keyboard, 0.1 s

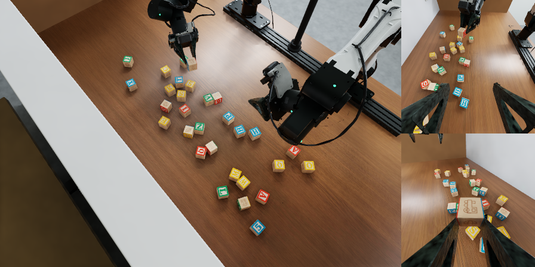R -43 664 623, 29 35 -89, -95 0 -31, 30. L 167 596 428, -52 58 62, 74 -6 67, 75. Camera 794, -1 89 46, 100 1 0

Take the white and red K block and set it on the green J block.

R> a11 f3 w9 e3 x11 L> d2 r3 s2 z5
